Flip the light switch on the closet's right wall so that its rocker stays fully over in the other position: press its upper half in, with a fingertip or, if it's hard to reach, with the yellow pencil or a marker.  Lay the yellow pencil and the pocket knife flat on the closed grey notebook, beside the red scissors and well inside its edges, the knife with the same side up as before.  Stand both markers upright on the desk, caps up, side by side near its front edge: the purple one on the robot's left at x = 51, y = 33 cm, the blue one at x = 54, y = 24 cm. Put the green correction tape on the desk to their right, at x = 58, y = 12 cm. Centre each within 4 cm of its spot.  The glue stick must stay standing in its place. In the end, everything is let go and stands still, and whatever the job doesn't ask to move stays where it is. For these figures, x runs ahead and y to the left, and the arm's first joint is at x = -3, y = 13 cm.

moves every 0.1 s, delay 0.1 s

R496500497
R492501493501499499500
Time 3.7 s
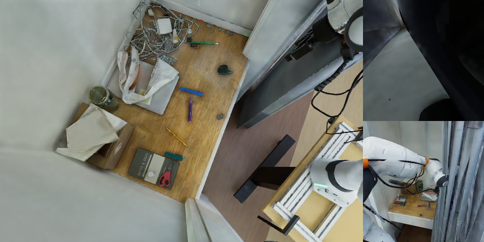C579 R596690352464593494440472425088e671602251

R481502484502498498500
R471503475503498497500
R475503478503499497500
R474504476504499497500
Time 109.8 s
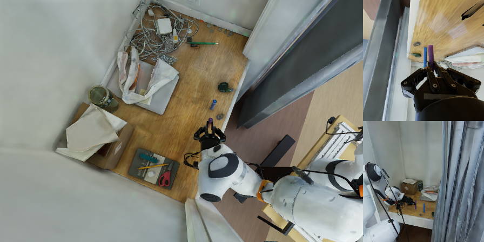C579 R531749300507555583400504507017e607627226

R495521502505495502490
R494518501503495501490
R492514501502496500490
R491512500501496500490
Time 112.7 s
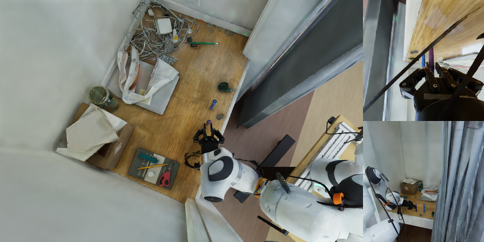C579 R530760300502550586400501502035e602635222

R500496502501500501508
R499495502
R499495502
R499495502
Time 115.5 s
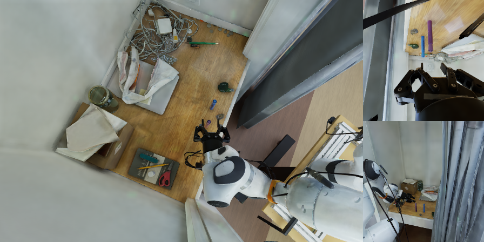C579 R530734301502549587400500502059e615620227

hold
hold
hold
hold
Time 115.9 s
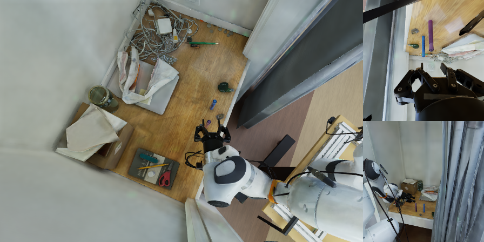C579 R530734300502549587400501502059e615619227

hold
hold
hold
hold
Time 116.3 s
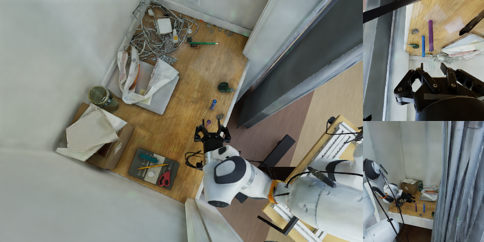C579 R530734300502549587400501501059e616619227

hold
hold
hold
hold
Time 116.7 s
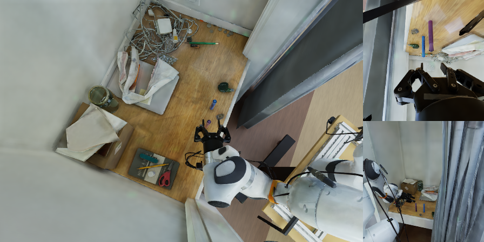C579 R530734300502550587400501501059e616619227

hold
hold
hold
hold
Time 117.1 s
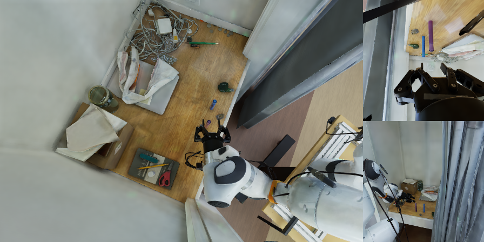C579 R530734300502550587400501502059e616619227

done
